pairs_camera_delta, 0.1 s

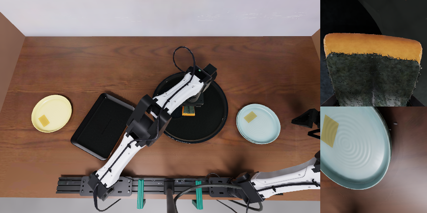R 540 79 664, -36 16 92, 83 51 23, 89. L 133 -11 825, 0 35 94, 100 2 -1, 42. Camera 797, -1 -34 -94

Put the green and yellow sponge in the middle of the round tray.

R: rotation rx=+0.0 ry=+0.0 rz=+0.0 grip=+1 | L: position x=+0 y=-4 z=-1 rotation rx=+0.6 ry=+0.0 rz=+0.0 grip=+32
